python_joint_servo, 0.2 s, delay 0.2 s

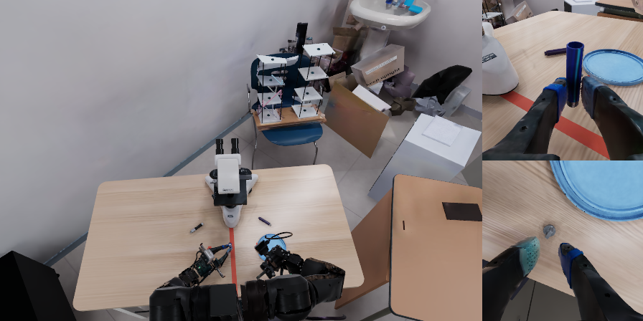R joints 21 48 -67 94 49 -16 -60, 171 -161 40, 0 1 -100, 54 -84 -1, 20. L joints -18 -16 65 28 -15 -17 -66, 264 10 81, 54 -84 1, -84 -54 0, 12. Camera -114 -37 1285, 56 -3 -83, -9 -100 -2
right.servo_j([0.362, 0.837, -1.173, 1.638, 0.854, -0.275, -1.043])
right.gripper.move(0.020)
left.servo_j([-0.319, -0.281, 1.142, 0.486, -0.256, -0.301, -1.160])
left.gripper.move(0.012)

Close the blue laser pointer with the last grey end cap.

right.servo_j([0.357, 0.789, -1.182, 1.550, 0.839, -0.246, -1.006])
right.gripper.move(0.021)
left.gripper.move(0.000)
